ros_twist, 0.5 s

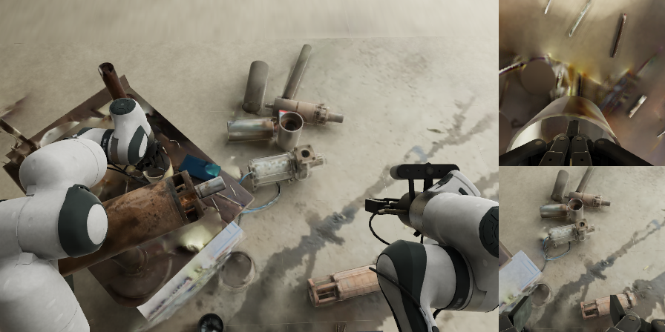R 348 -364 390, 47 1 -88, -2 -100 -2, 89. L 635 297 49, 0 0 -100, 90 -44 0, 2. Camera 71 -13 1158, 44 -3 -90, -3 -100 1

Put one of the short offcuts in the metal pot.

right_twist: {linear: {x: 0.000, y: 0.000, z: 0.000}, angular: {x: 0.00, y: 0.00, z: 0.00}}
right_gripper: {position: 0.089}
left_twist: {linear: {x: 0.000, y: 0.000, z: 0.000}, angular: {x: 0.00, y: 0.00, z: 0.00}}
left_gripper: {position: 0.000}
